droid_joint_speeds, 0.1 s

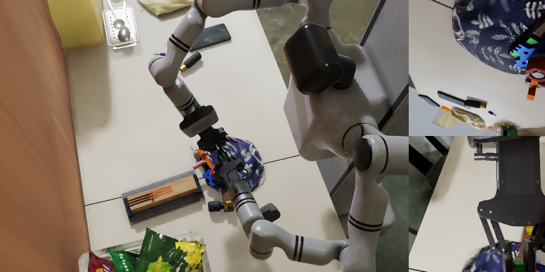R joints -88 -87 -7 -50 -11 -69 95, 272 -12 157, -40 40 -82, 91 24 -33, 6. L joints -13 -95 109 90 76 64 57, 269 23 173, 6 -89 -45, 91 23 -33, 18. Camera 436 542 1385, -9 -44 -89, -98 21 0

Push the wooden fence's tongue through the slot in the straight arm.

[0.00, 0.00, 0.00, 0.00, 0.00, 0.00, 0.00, 1.00, 0.08, 0.38, -0.11, 0.37, 0.06, 0.09, -0.20, 0.66]
